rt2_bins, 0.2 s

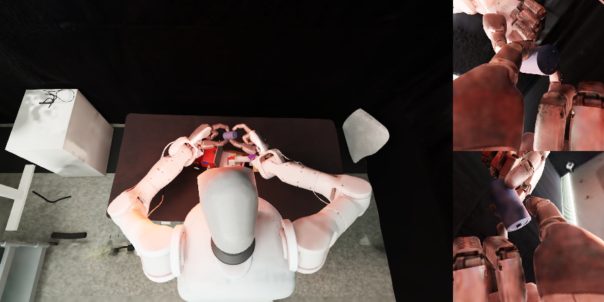R 465 -33 269, 30 94 -19, -96 29 -7, 40, tips -56 -68 198, -54 -120 200, -28 -77 96, -8 -81 90, 9 -89 81. L 474 -4 247, -5 -96 -28, 96 -12 25, 30, tips -52 74 195, -52 115 196, -29 79 95, -10 81 92, 9 88 82. Camera -14 21 1248, 38 -2 -92, -5 -100 0

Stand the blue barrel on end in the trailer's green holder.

0 128 128 128 128 126 128 205 130 124 127 130 132 127 128 128 128 128 128 128 128 128 128 128 128 128 128 128 128 207 128 128 128 128 128 128 128 128 128 128 128 128 128 128 128
